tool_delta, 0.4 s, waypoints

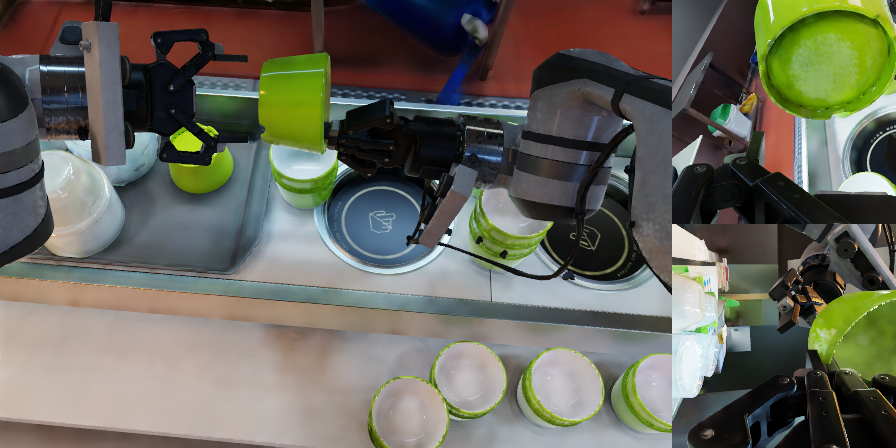R -24 546 426, -99 -14 5, 14 -99 -1, 5. L -105 522 457, 92 31 26, -4 71 -71, 88. Camera 961, 0 88 48, 100 0 0

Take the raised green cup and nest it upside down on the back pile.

R500498500500500500495 L501499500500500500501
